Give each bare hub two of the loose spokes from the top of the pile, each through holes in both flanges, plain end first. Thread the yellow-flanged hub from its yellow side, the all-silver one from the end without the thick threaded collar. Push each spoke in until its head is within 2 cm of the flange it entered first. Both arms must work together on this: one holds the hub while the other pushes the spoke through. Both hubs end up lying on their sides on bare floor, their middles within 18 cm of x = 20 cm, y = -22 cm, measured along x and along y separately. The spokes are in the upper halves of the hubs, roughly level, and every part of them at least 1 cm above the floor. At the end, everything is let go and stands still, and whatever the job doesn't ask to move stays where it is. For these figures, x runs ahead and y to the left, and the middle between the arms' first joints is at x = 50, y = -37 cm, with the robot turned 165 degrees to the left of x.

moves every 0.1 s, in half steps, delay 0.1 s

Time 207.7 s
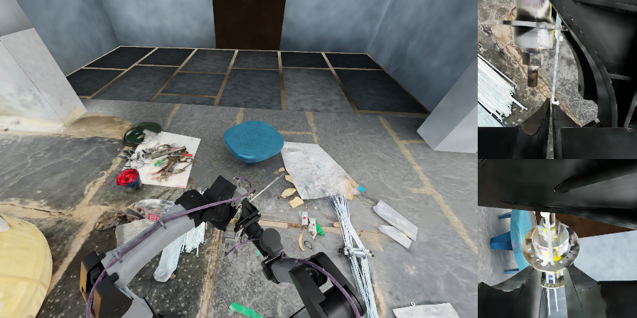C545 R498663353440487579512401493022 L484670334533587535577497436002

R483502491500492497490 L516486513504500493500
R483504491499492499490 L516488510504500493500
R483504491499492499490 L516488510504500493500
R483504491500494497490 L513488510503500494500
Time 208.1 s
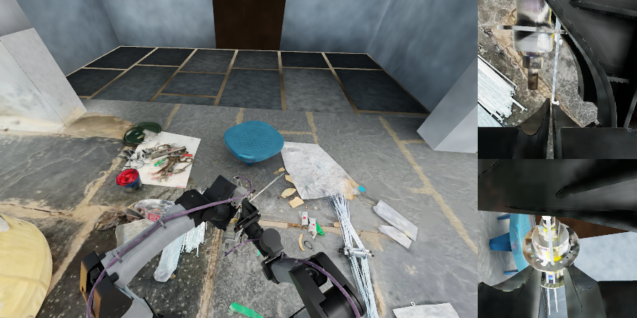C545 R498663353440487579512401492022 L485669334534587536577497436002

R484504493500494497490 L514490509503500494500
R484504493499494499490 L513490507503500494500
R489504494 L511492506
R490504496 L510492507
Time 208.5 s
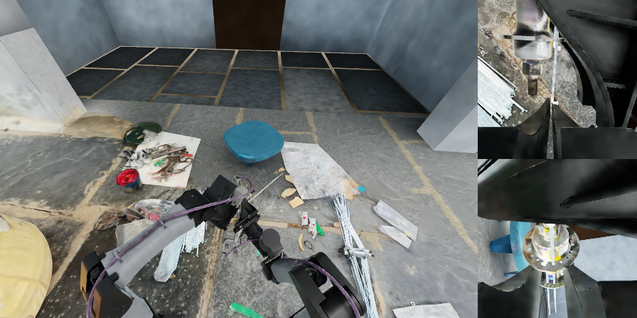C545 R497663353439487578512401493022 L485669335534587536577497436002

R490504496 L510492507
R490506496 L511492506
R492504497 L511492506
R492504497 L510492507
R492504497 L508492506
R494504497 L510492504
R494504497 L510492504
R494504497 L510492504
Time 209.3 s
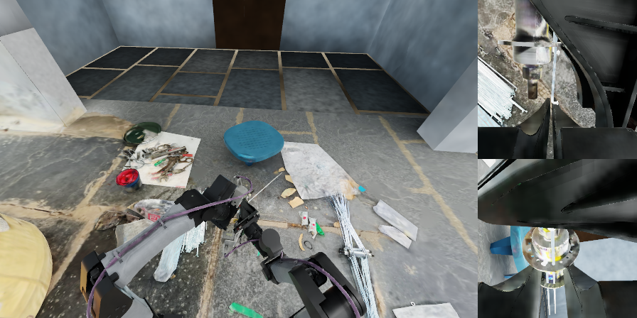C545 R497663352438487577512401493022 L485669335534587536577497436002

R496504499 L510492504
R496504499 L510492504
R496504499 L508492506
R496504499 L507494504
R496504499 L504496501
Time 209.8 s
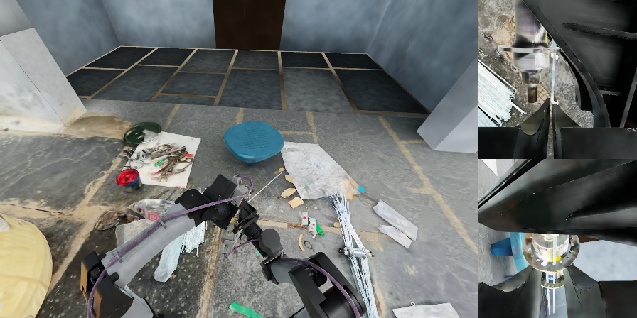C545 R496663352437487577512401493022 L486668335535586537577496436002

R497504500 L503496503
R500504500
R501504501
R501504501
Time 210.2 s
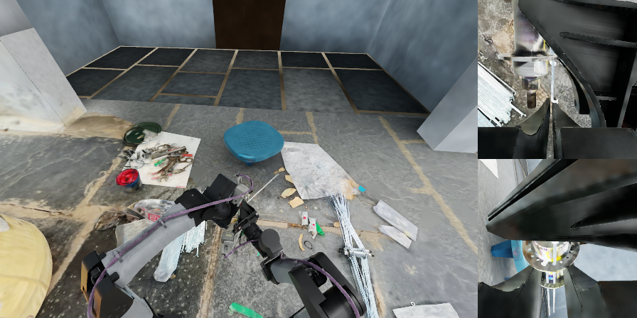C545 R496663352436487576512401493022 L487668336536585538577496436002

R503504503
R504504504 L497502497
R507504504 L497502497
R507504504 L497502497
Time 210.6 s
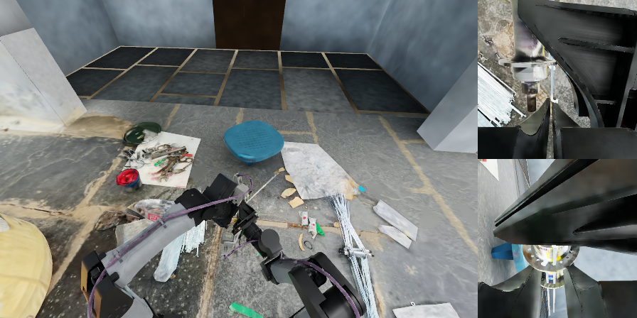C545 R495663351435487575512401493022 L487667336537585538577496436002

R508504506 L497504497
R508504506 L497504497
R508504506 L497504497
R510504507499506499490 L497504497
R510504507499506499490 L497504497
R510504507499506499490 L497504497
R510504507499506499490 L497504497
R510504507499506499490 L497502497
R510502507500506500490 L497504497
R511500506500506500490 L497504497
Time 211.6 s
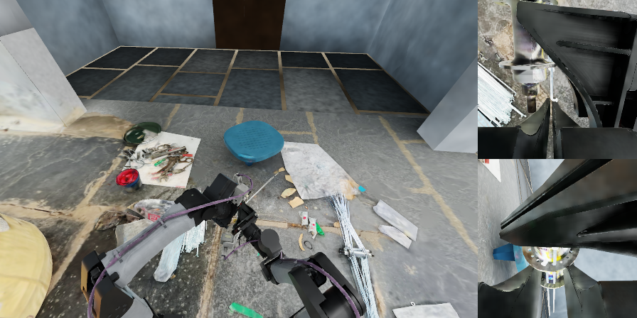C545 R494664351435488575512401494022 L487667336537585538577496436002

R508500506 L497502497
R508500506 L501502496496498499500
R508500506 L506500494494496497500
R508500506 L510500499494496494500
R508500506 L516498504497498492500
R507500504 L520498509501500490496
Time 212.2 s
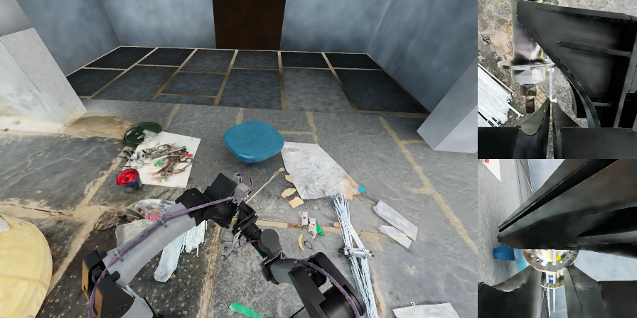C545 R495664351435488575512401494022 L487668336537585537578494437002

R506500503 L521496513504500490500
L517498514506500492500
L514502511504500493500
L513504513504498493500
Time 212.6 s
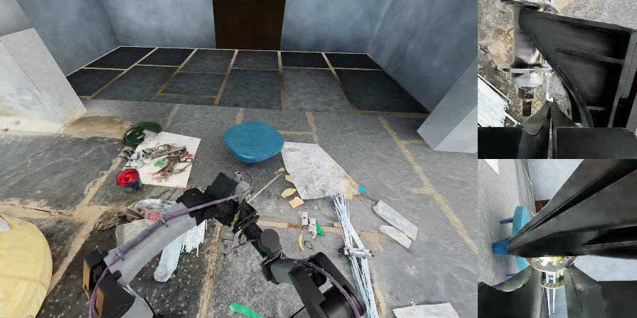C545 R496664352438488578512401494022 L490667338541582539577492437000

R494500497 L511508511506498494500
R494500497 L508512509
R493500496 L501514504
R493500496 L499516499
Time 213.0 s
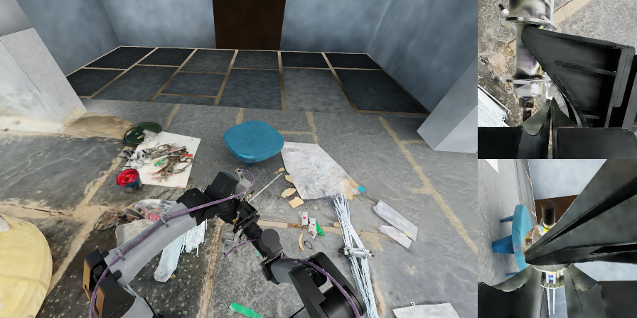C545 R497664353438488578512401494022 L493665340544579542577491437000

R494500497 L499518499
R494500497 L497518497
L496518499
L496518496
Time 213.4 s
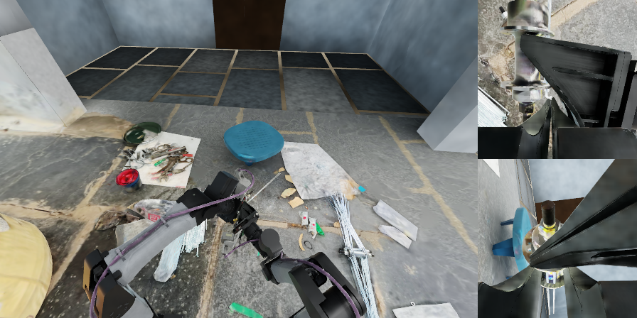C545 R496664352437488576512401494022 L493665340545579543577490437000

L496518496
L494520497
L496520496
L496520496
L494520494
L494520494
R504500501 L494520494
R504500501 L494520494
R504500501 L494520494
L494520494
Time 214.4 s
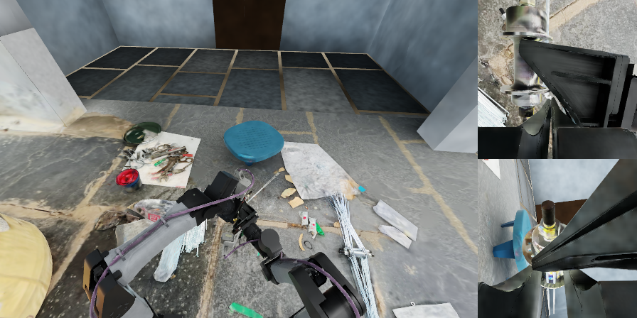C545 R495664352436488576512401494022 L493665341545578543577490437000

R504500501 L496514496
R504500501 L497508497
L497506497
L497506497
L497506497
L499506499
L497506497
L499504499
L499504499
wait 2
L485488482
L470474465
L446446460
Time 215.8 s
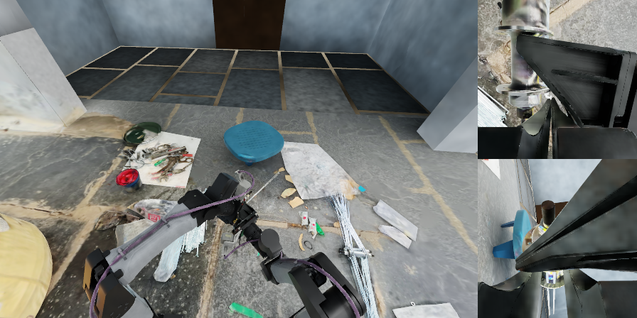C545 R495664352436488576512401494022 L492668339543580541578491438000

L431408464506500494500
L449414480509500492500
L475430500513502490500
L496450504511504492500
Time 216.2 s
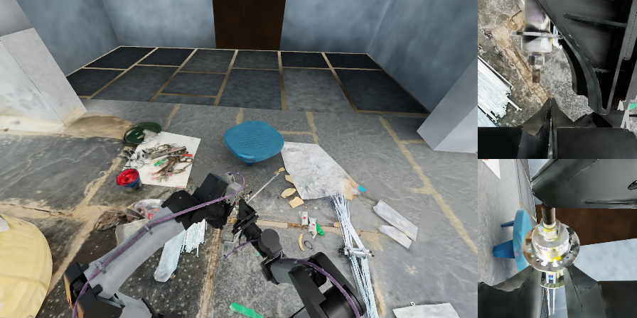C545 R495664352436488576512401494022 L483662333540583539578491439000

L496462501507504493500
L496462501507502493500
L496462501507502493500
L494462503507502493500
L494462503507502493500
L494462503507502493500
L494462503507502493500
L494462503507502493500
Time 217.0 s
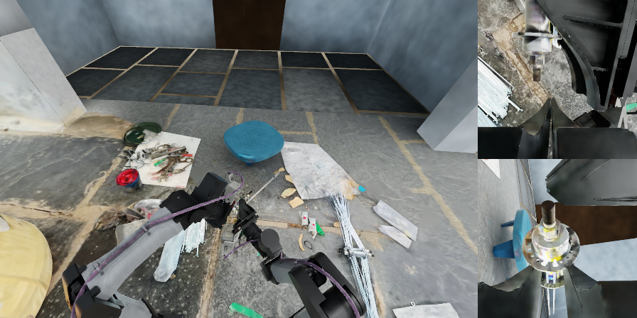C545 R495664352436488576512401494022 L483661333541582540578491438000

L497464503509502494500
L500472500507502496500
L500484500
L500494500
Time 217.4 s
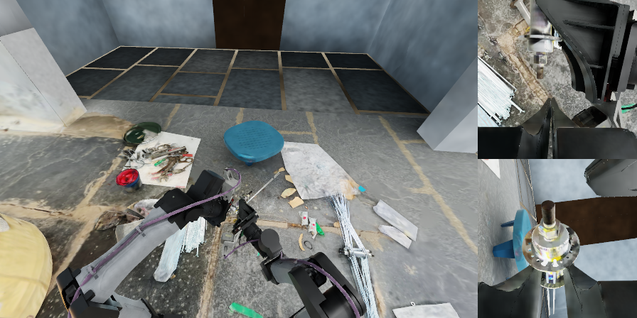C545 R495664352436488576512401494022 L483657334543580542577491437000

L499496499
L499496499
L500496500
L500496500
L500496500
L500496500
L500496500
L500496500
L500496500
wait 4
R518502504493502490490 L477504520497496500500
R537506509487504482490 L456508538496492501500
R545498509487504479490 L445512549496490501500
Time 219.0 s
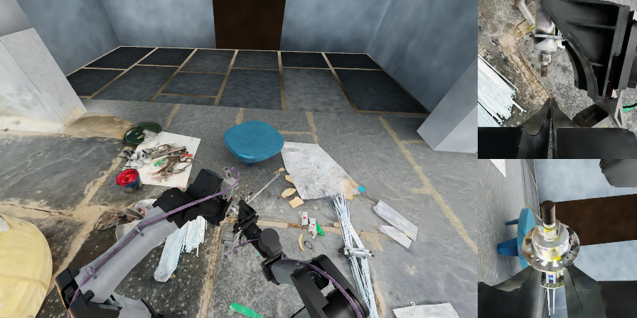C545 R497666352437494577508400498022 L481657335543580542578491438000

R540492509492502480490 L447524552493488504500
R528494509489500480490 L450536555490486507500
R521490510490498482490 L456544555487484507500
R517478514493500482490 L455552556486482508500
